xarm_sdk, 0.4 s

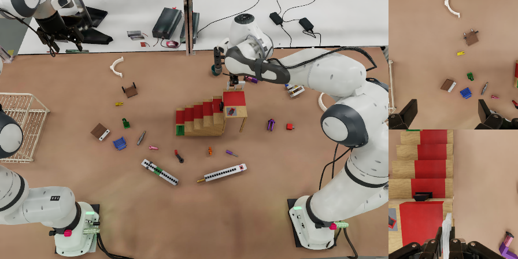R 554 -192 251, -2 1 -100, 100 0 -2, 13. L 571 469 462, -3 -5 -100, -1 -100 5, 87. Camera -157 -10 1206, 44 0 -90, -2 -100 -1
right.set_servo_cartesian([554.2, -192.0, 251.1, -179.1, -0.3, 90.1])
right.set_gripper_position(126)
left.set_servo_cartesian([570.6, 468.9, 462.3, 177.1, 1.9, -0.7])
left.set_gripper_position(849)

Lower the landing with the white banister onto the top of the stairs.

right.set_servo_cartesian([552.6, -185.7, 237.0, -179.3, -1.0, 89.6])
right.set_gripper_position(2)
